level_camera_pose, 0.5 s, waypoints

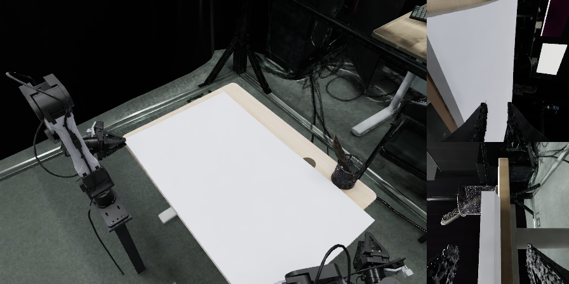R 477 945 416, 9 0 100, 0 100 0, 62. L -330 864 755, 87 29 40, 26 -96 13, 21. Camera 953, 0 75 66, 100 0 0
R619736354509500600500600500062 L417716439587529540526404513021

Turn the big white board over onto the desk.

R622734365509500600500600500060 L417716439587529540526404513020
